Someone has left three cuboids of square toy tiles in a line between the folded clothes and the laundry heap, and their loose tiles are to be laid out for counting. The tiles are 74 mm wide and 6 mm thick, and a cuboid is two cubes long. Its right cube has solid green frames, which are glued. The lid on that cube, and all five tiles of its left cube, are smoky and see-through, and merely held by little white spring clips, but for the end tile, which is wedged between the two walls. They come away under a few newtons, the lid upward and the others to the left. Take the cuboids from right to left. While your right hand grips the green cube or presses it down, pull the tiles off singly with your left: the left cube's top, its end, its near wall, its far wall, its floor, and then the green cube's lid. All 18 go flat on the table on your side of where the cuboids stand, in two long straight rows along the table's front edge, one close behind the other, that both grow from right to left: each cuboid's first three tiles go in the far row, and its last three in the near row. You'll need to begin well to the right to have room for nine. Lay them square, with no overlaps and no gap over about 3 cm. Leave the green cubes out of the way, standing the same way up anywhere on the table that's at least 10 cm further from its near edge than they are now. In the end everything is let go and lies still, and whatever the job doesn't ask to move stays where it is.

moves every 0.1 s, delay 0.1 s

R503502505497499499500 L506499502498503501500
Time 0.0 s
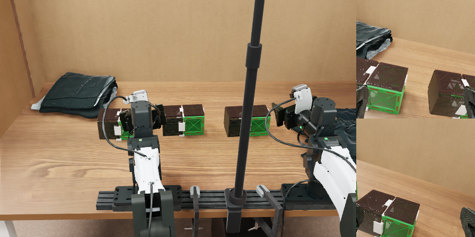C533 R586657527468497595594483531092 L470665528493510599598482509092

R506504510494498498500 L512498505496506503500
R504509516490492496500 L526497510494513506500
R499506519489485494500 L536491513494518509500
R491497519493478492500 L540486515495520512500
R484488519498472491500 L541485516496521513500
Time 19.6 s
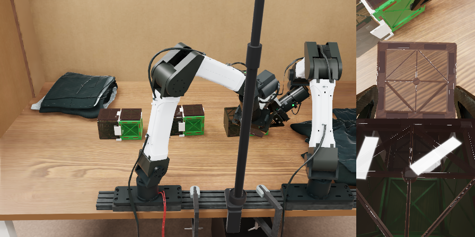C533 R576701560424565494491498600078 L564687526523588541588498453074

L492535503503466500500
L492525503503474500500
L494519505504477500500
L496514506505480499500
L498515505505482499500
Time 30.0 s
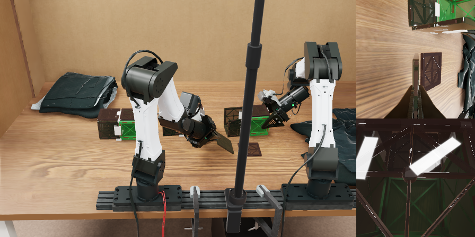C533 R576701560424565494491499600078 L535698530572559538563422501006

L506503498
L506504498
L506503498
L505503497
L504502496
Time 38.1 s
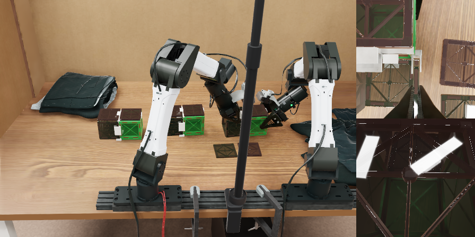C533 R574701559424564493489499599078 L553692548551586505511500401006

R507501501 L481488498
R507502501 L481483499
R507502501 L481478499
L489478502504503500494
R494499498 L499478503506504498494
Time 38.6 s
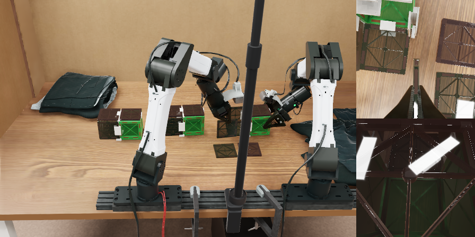C533 R577701560424565495492499600078 L545691546547588503515495401006

R493500498 L504481503506505497494
R494499499 L504481504506504497494
R494499499 L504481504506504497494
R495500499 L504481504506504497494
R497499499 L504483503505504497494
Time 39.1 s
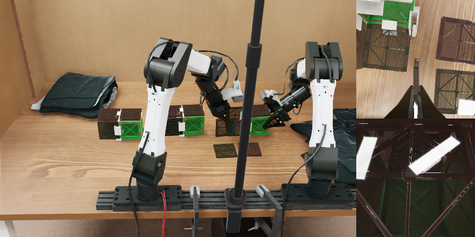C533 R577701560424565495492499600078 L544690546547588504515496401006

L504488503504503498494
L504492503502502498494
L503495502
L502497501
L502499500
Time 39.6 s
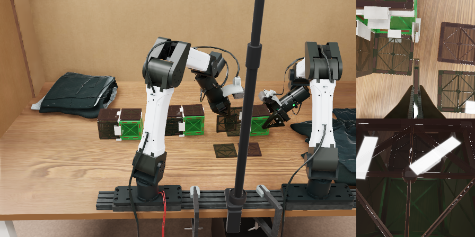C533 R576701560424565494491499600078 L545686547549587506511501401006

hold
hold
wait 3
L496497500499497499494
L493494499498494497494
L486493495494488495494
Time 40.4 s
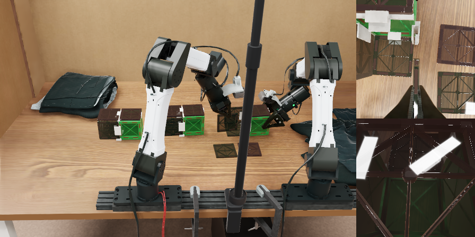C533 R576701560424565494491499600078 L545686547550586506511500401006

L481496490491484493494
L479503485488480491494
L480508483486479490494
L481510481484478489494
L482510481484477488494
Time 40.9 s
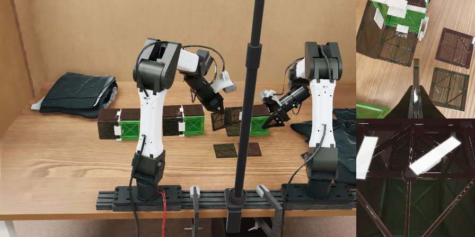C533 R576701560424565494491499600078 L538682545558581512531492405006

L483511481483477488494
L483512480483477488494
L484513481483477488494
L484514480483477488494
L484514480482477487494
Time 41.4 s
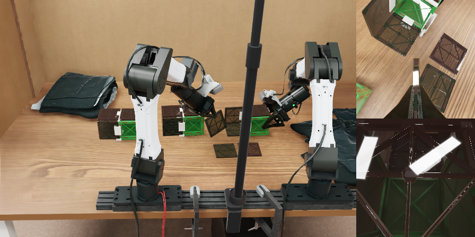C533 R576701560424565494491499600078 L531683541566572520553474419006

L483515480482477487494
L483516480482477487494
L484517480482478487494
L485518480481478488494
L485519480481478488494
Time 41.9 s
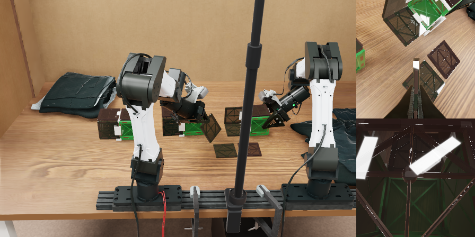C533 R576701560424565494491499600078 L525685536571563530566454441006

L485519482482477487494
L484519483482476486494
L484520483481476486494
L485521483480476486494
L486524484480476486494
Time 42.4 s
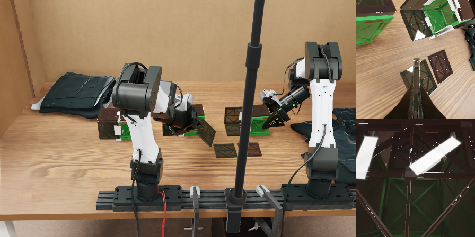C533 R576701560424565494491499600078 L520687533572556541569437464006

L486526485481475486494
L487529488483479490494
L489529491485485494494
L491528493488489498494
L492529492490492500494
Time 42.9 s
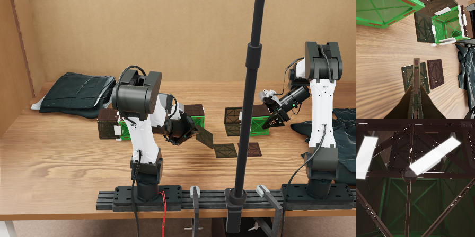C533 R576701560424565494491499600078 L517691530571549551562422489006

L493528491491493500494
L493527491491494501494
L493527490491494501494
L494524491493495501494
L494522490493495501494
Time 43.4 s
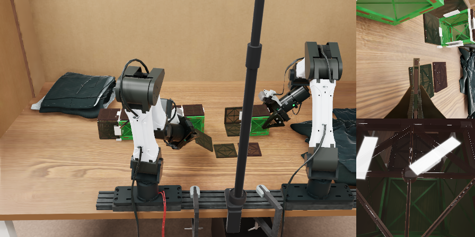C533 R576701560424565494491499600078 L517695530570549552560420495006

L494519490493496502494
L495517490494497502494
L495516491494497502494
L495516491494497502494
L496513493495498502494
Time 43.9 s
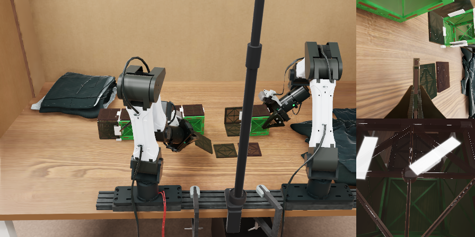C533 R576701560424565494491499600078 L516698529569550552560420498006

L498508496497499502494
L499504498
L500503498
L500502498
L499502498
L499502499
L499502499
L500502498
L500502499
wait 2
L499501499500500500529
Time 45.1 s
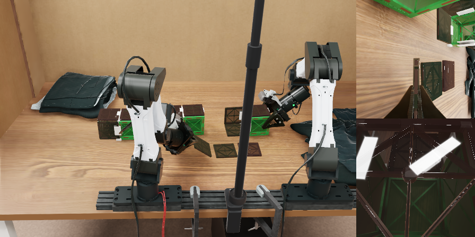C533 R576701560424565494491499600078 L515700528567553552561421501006

L499501499501500500529
L495512498499499500519
L490522498497499500500
L481515502499498500500
L476498508505499498500
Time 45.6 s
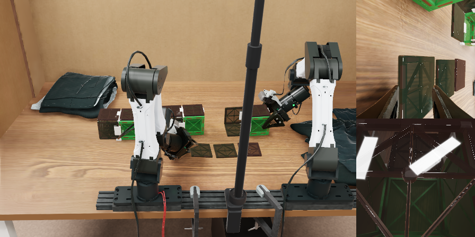C533 R576701560424565494491499600078 L513705527566555551562422505034

L482472515513500500500
L494448519521504500500
L503439524521507501500
L505440527516509502500
L510458517509514506500
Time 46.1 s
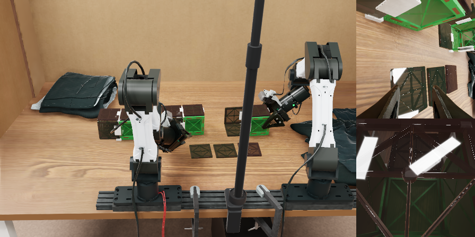C533 R576701560424565494491499600078 L508698530565551556563422498034

L514468509509520508500
L520470511512524510500
L526468516516526510500
L530467524518527510500
L530470526517527510500
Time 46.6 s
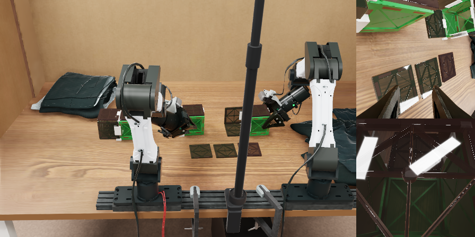C533 R576701560424565494491499600078 L513689533569560540570432481034

L530472529518526510500
L530473531519525510500
L530476532519524510500
L530478533519524510500
L530480533519524510500
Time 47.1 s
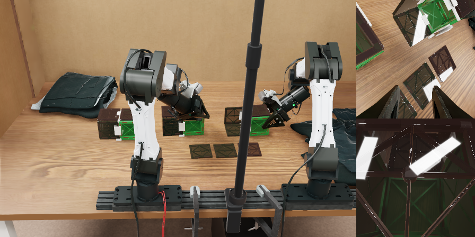C533 R576701560424565494491499600078 L524683541571566524568446449034

L531481533519524510500
L531482533519524510500
L532484534519524509500
L532486534519524509500
L532487533518524509500
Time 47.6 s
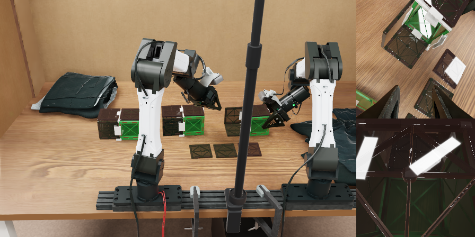C533 R576701560424565494491499600078 L536680552566574513554465423034

L532489533518524509500
L532490534518524509500
L530493532518524509500
L529496530518524510500
L525504525516523509500
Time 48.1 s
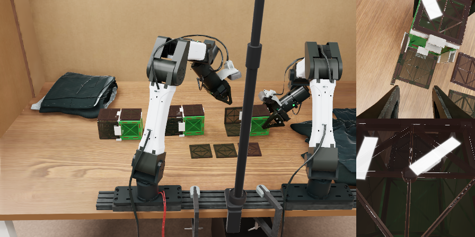C533 R576701560424565494491499600078 L546680562558581506534483408034

L521511522514521508500
L514509515510515505500
L509510511508509502500
L507508508506505499500
L507509506504503498500
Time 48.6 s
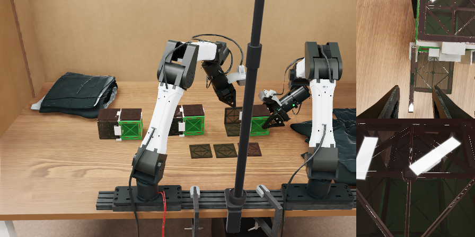C533 R576701560424565494491499600078 L551686568549587504512498401034

L506513501
L505515500
L505514500
L505513500
L506512500
